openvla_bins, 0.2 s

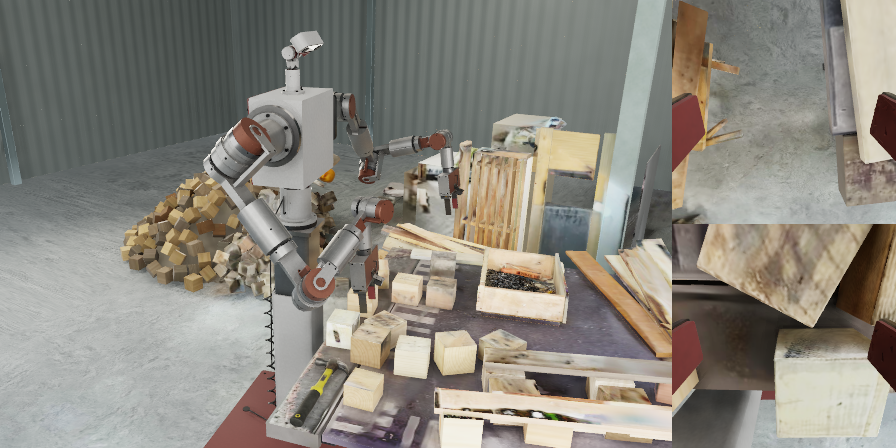R 95 234 1778, 9 95 31, -32 32 -89, 84. L 479 -64 2451, 14 95 26, -46 30 -83, 84. Base. Head 0 57. Camera 950, 0 -94 -34

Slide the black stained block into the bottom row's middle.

128 130 129 128 129 128 255 128 128 128 128 128 128 255 128 128 128 128 128
